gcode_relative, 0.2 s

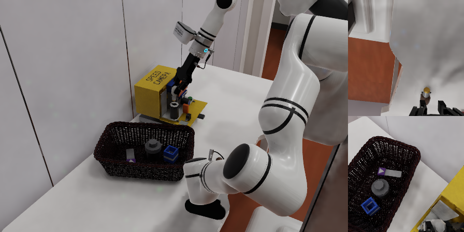R 420 -22 180, 32 37 -87, 76 -65 0, 22. L 189 134 50, 18 -75 -64, 97 23 0, 25. Camera -50 783 731, 42 -70 -58, -86 -51 0

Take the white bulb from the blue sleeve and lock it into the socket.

T1 G91 G1 X0.5 Y0.6 Z-3.2 A-2.0 B1.8 C0.1 S0.0
T2 G91 G1 X0.0 Y0.0 Z0.0 A0.0 B0.0 C0.0 S25.4
